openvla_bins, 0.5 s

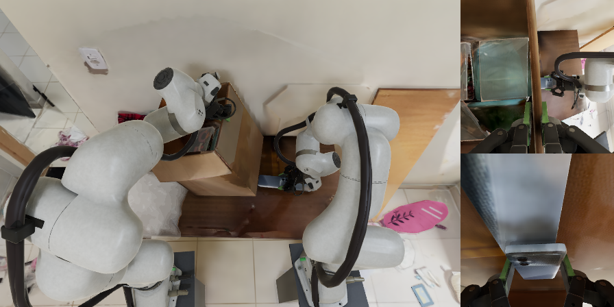R 253 143 1378, -52 34 78, -14 87 -47, 63. L -19 -131 1018, 46 19 87, 89 -8 -45, 15. Camera 1304, -2 -50 -87

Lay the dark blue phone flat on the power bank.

180 126 131 128 128 128 65 166 139 136 131 111 138 1
